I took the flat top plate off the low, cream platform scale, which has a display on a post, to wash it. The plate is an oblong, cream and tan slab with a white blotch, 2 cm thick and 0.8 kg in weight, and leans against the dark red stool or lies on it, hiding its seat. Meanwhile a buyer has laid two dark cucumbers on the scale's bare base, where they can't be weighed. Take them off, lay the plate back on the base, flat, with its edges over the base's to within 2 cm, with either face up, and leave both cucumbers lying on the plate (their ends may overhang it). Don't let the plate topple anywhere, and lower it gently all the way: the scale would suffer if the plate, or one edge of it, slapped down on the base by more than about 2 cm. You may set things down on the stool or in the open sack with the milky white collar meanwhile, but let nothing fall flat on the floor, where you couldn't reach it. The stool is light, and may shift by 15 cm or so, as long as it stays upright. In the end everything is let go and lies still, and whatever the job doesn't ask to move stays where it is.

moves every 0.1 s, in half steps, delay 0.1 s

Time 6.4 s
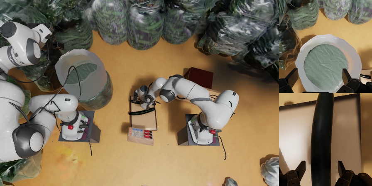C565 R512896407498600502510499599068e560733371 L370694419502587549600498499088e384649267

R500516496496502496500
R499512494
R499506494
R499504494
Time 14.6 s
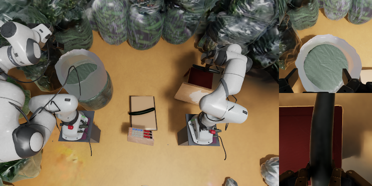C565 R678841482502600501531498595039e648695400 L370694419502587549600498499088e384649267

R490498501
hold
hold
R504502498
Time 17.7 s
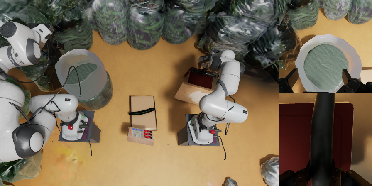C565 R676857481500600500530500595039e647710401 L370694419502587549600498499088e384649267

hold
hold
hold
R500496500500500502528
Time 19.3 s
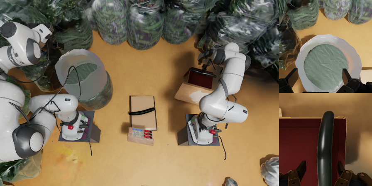C565 R669840481500600502529498596067e644692401 L370694419502587549600498499088e384649267

R466472443494504501500
R477478452496504500500
R478478460
R474478464
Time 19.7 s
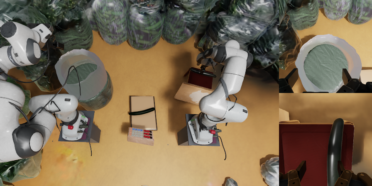C565 R664837476499600501528499596067e642685400 L370694419502587549600498499088e384649267

R477480468
R477482474
R481484476
R484486478
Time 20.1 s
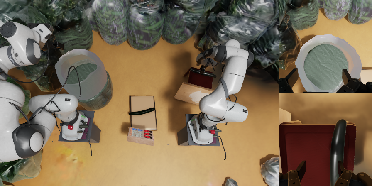C565 R663836474499600501529499596067e642683400 L370694419502587549600498499088e384649267

R486488479
R486488479
R488488483
R493490489
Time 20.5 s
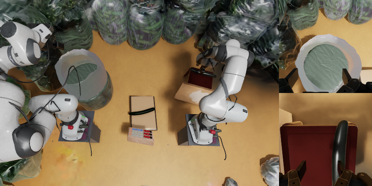C565 R662835473499600501529500596067e641682399 L370694419502587549600498499088e384649267

R497494492
R502498498
R504502500
R504504502
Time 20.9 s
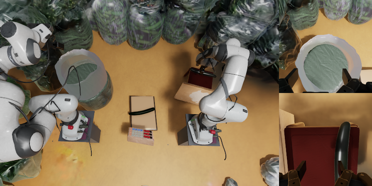C565 R661834472499600500530500595067e641680399 L370694419502587549600498499088e384649267

R504504502
R504504504
R504504504
R502504504
R502504504
R500504504
R500504504
R490506505e492506505
R459514508500496498500e477510508
R409524513500492498500e453516515
R351538513500488498500e424524522
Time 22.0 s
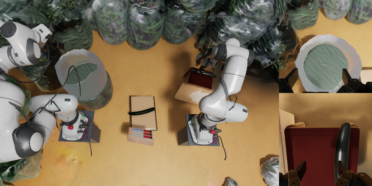C565 R659834472500600500529500596067e639680400 L370694419502587549600498499088e384649267

R296552507500484498500e396530525
R250562492500482498500e370536524
R215570469500478498500e349540516
R296554469500484498500e390532507
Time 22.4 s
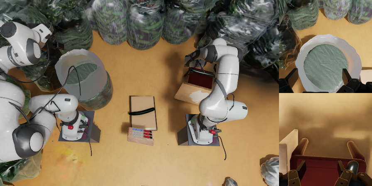C565 R628840473500600500521500598067e624683402 L370694419502587549600498499088e384649267

R287556448500482500500e381532498
R277560421500480500500e372536485
R241568384500478500500e346540470
R299554404500484500500e380532472
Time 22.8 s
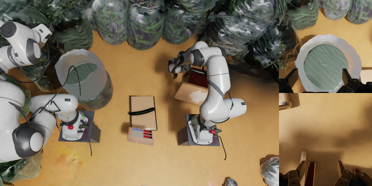C565 R591849465500600500511500599067e603688402 L370694419502587549600498499088e384649267

R286558373500482500500e367536458
R289560347500480500500e363538442
R283566309500478500500e353542421
R342550350500484500500e391534437
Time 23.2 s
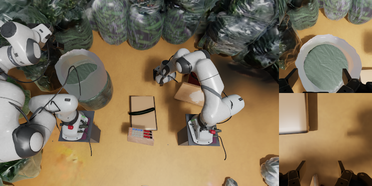C565 R555857445500600500499500600067e582693395 L370694419502587549600498499088e384649267

R350552331500482500500e391536423
R369550321500482500500e399536416
R377552302500482500500e399538402
R388554288500480500500e402538392
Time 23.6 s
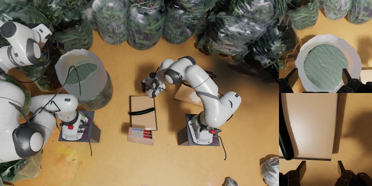C565 R530864417500600500488500599067e563698382 L370694419502587549600498499088e384649267

R409550296500482500500e414536392
R436542326500484500500e434532406
R462532369500488500500e457524430
R484520421500494500500e478516460
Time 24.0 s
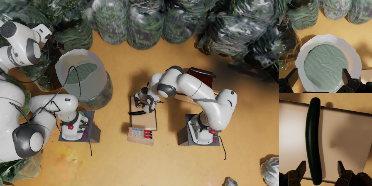C565 R514871386500600500478500598067e550703366 L370694419502587549600498499088e384649267

R496512466e493508487
R505506493
R509502505
R506502503
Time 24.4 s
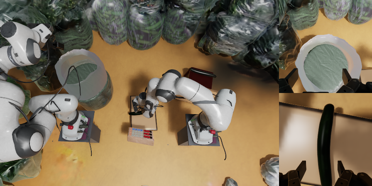C565 R512873379501600501476499597067e547704360 L370694419502587549600498499088e384649267

R504502498
R504502496
R504502496
R504502496
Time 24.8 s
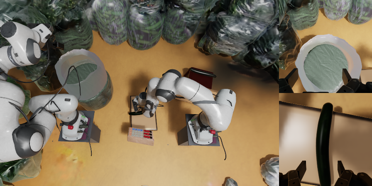C565 R513873380501600501476499597067e547704361 L370694419502587549600498499088e384649267

R502502496
R499502494
R497502494
R497500494
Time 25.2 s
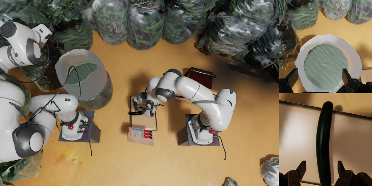C565 R513873380501600500476500597067e548705361 L370694419502587549600498499088e384649267

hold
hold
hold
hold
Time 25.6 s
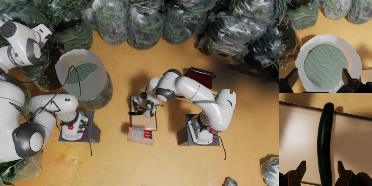C565 R513873379500600500476500597067e548705362 L370694419502587549600498499088e384649267

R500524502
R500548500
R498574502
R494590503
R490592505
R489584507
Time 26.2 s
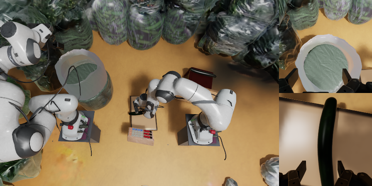C565 R515881378501600500476501597067e548711361 L370694419502587549600498499088e384649267

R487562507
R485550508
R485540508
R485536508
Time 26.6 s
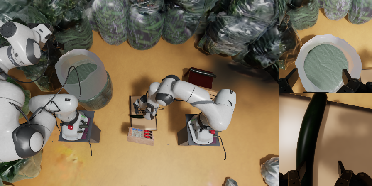C565 R515889378500600500476500597067e549721361 L370694419502587549600498499088e384649267

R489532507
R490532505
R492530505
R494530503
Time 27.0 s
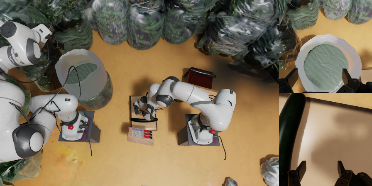C565 R514893379499600501476499597067e550725360 L370694419502587549600498499088e384649267

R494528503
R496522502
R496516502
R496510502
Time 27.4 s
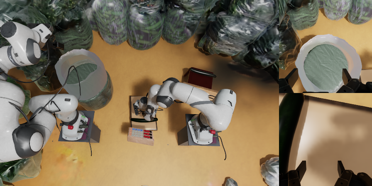C565 R514896379499600501476499597067e551728360 L370694419502587549600498499088e384649267

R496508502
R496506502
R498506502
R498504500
